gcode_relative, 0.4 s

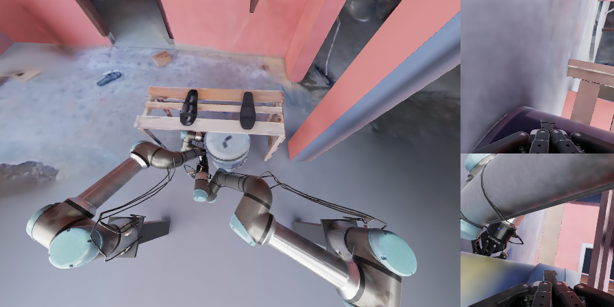R 483 186 295, 98 4 -20, 19 16 97, 1. L 682 107 58, 2 -91 -42, 26 -40 88, 0. Camera 104 4 1178, 38 1 -92, 1 -100 -1

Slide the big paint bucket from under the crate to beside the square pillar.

T1 G91 G1 X-1.3 Y-5.5 Z4.1 A0.0 B0.0 C0.0 S0.0
T2 G91 G1 X-0.6 Y0.7 Z3.6 A0.1 B-0.1 C0.2 S0.1
